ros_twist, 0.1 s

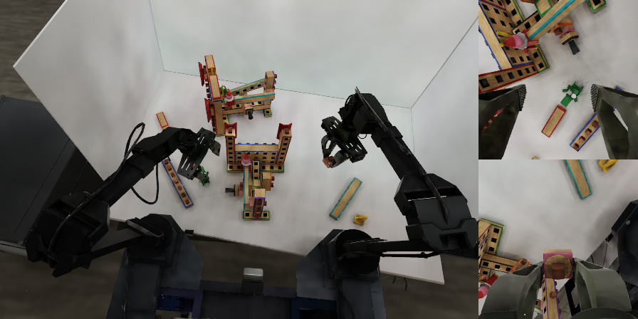R 243 -215 263, -19 8 -98, -88 -46 13, 30. L 222 143 228, 18 -32 -93, -86 40 -31, 67. Camera -197 31 996, 50 3 -87, 7 -100 1

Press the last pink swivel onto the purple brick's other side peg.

right_twist: {linear: {x: -0.011, y: 0.010, z: -0.019}, angular: {x: 0.04, y: 0.13, z: -0.17}}
right_gripper: {position: 0.000}
left_twist: {linear: {x: -0.017, y: -0.036, z: -0.001}, angular: {x: -0.10, y: 0.10, z: 0.15}}
left_gripper: {position: 0.068}
